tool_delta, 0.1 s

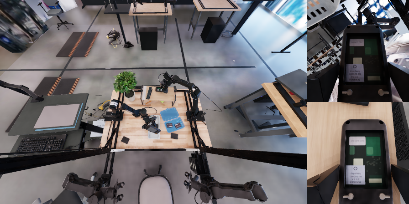R 98 883 607, -49 87 2, 6 1 100, 69. L -8 857 128, 56 5 -83, 66 -63 41, 69. Camera 1051, -1 90 44, 100 1 0

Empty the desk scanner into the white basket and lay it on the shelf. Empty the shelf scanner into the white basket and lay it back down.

R500500500500500500486 L500500500500500500486
